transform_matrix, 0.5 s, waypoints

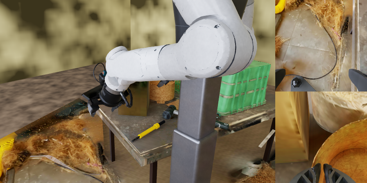R 418 -314 106, 57 38 -73, 56 -83 1, 7. L 260 196 171, 57 -9 -81, -14 -99 1, 82. Camera -364 629 539, 67 -66 -35, -70 -71 0
right matrix: 0.603 0.560 0.568 0.418 0.416 -0.828 0.375 -0.314 0.681 0.010 -0.733 0.106; gripper: 0.007
left matrix: 0.808 -0.140 0.572 0.260 -0.107 -0.990 -0.091 0.196 0.579 0.013 -0.815 0.171; gripper: 0.082

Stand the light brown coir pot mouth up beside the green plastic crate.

right matrix: 0.603 0.561 0.567 0.418 0.416 -0.828 0.376 -0.314 0.681 0.009 -0.733 0.098; gripper: 0.000
